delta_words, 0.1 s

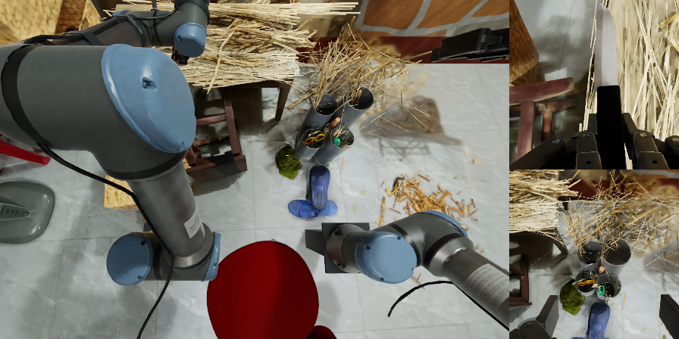R 371 324 295, -2 86 51, 100 2 2, 88. L -286 664 580, -50 87 3, -20 -15 97, 24. Camera 1183, 1 97 24, 100 -1 0

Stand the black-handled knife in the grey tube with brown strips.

L right 132 up 45 near 56 tipaway 8 ccw 3 tipright 14 close 24
